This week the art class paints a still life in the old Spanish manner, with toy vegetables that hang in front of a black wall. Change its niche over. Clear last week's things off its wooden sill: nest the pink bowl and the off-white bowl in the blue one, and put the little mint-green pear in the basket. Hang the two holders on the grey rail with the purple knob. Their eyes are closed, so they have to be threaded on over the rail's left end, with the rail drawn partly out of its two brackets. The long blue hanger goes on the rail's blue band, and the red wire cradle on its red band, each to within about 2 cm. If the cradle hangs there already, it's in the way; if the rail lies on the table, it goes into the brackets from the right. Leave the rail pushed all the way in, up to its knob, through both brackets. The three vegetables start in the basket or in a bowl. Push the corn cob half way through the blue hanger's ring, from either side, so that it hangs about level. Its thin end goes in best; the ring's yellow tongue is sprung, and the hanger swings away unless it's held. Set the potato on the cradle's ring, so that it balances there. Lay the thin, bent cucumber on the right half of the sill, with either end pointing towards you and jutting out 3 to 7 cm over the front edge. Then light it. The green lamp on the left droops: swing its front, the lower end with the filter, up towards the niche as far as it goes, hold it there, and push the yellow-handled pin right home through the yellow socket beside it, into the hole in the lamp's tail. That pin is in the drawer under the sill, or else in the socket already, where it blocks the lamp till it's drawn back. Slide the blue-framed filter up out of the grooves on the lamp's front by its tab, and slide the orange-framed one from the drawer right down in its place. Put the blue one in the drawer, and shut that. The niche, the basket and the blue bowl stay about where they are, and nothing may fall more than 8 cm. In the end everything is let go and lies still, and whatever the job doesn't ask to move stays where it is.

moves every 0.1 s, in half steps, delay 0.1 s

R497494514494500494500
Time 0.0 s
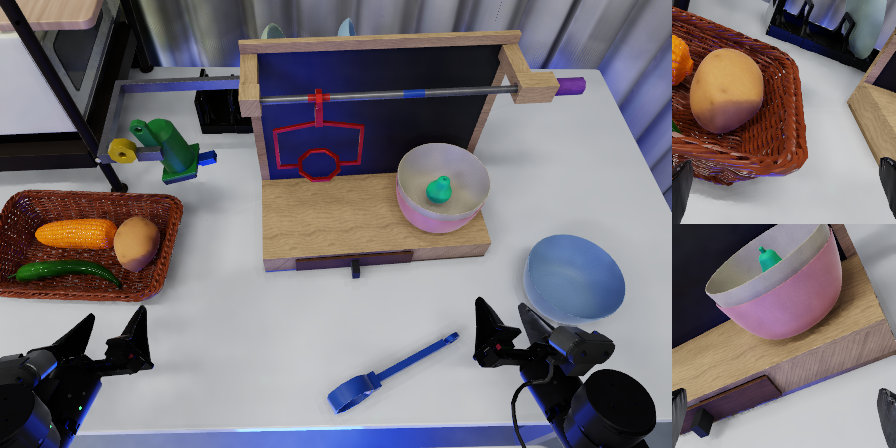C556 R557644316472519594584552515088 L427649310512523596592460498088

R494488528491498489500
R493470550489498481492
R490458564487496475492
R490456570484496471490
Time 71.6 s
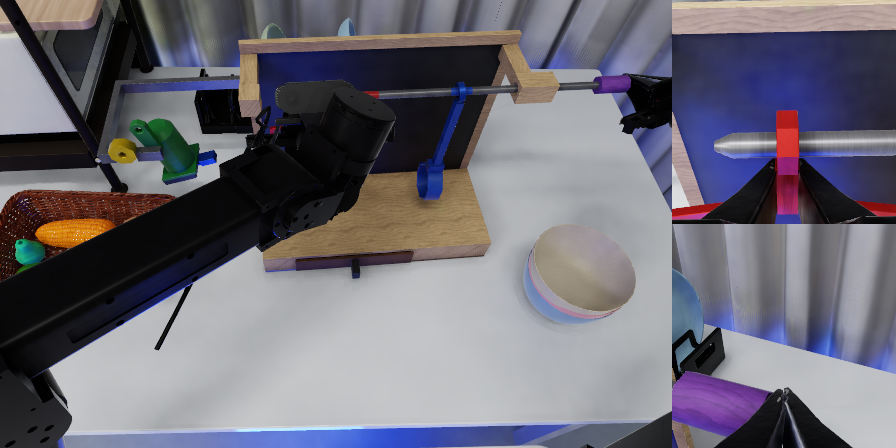C556 R596601379460525588591500541000 L493606366489534593599502511010

R460496494
R462496494
R466498496
R468498496
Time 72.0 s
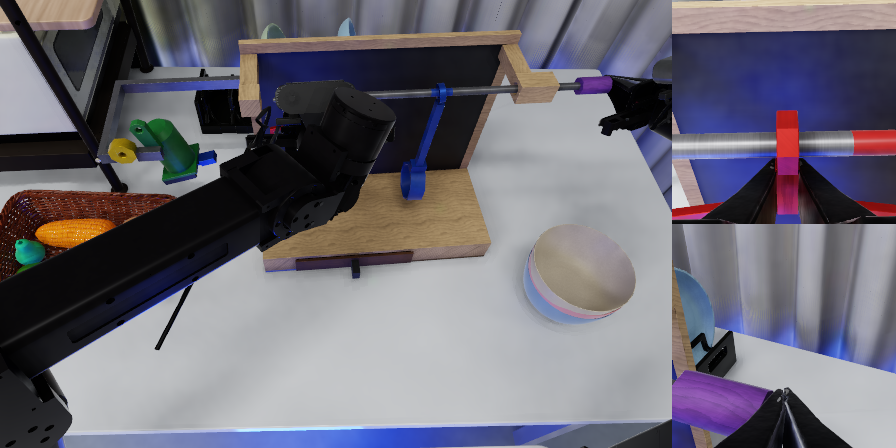C556 R589601378460525588591500542000 L493606366489534593599502511010

R474496495
R476496495
R478498495
R476498497
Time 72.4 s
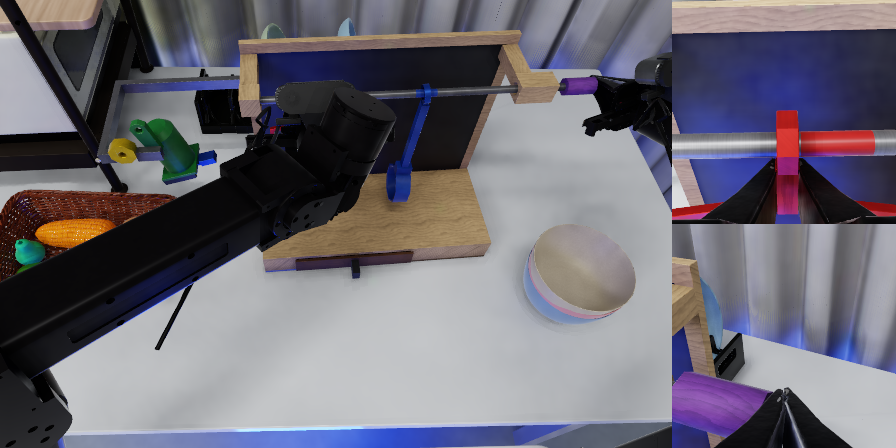C556 R585601378460525588591500541000 L493606366489534593599502511010

R476498495
R476496495
R480498495
R484498497
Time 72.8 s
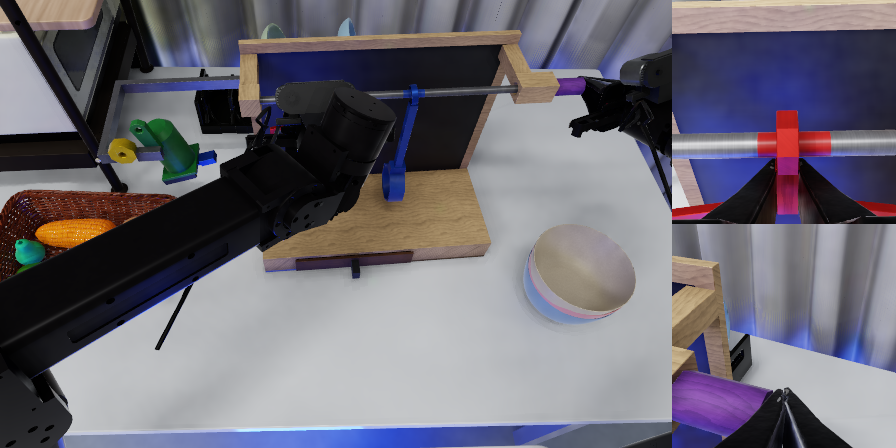C556 R581601377461525588591500541000 L493606366489534593599502511010

R484496497
R486496495
R484498495 L500500500500500500521
R484498495500494502500 L500500500500500500521
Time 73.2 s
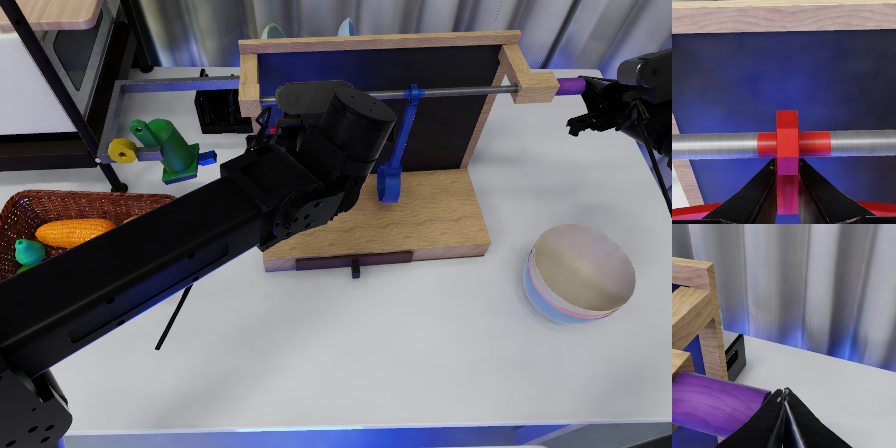C556 R581601378463525589592499539000 L493606366489534593599502511012

R484498495500494502500 L500500500498500500517
R484498495500494502500 L500504500
R484496495500494502500 L500508498
R484498495500494502500 L500514498
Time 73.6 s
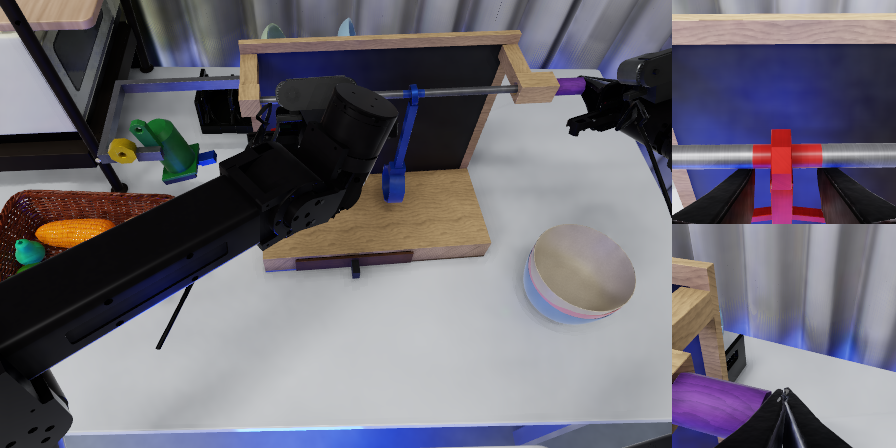C556 R581601378463525589592499539000 L494604366490533594599500510030

R486498495 L498512498
R497498490 L498512498
R507498484 L498512498
R516502465 L501508488
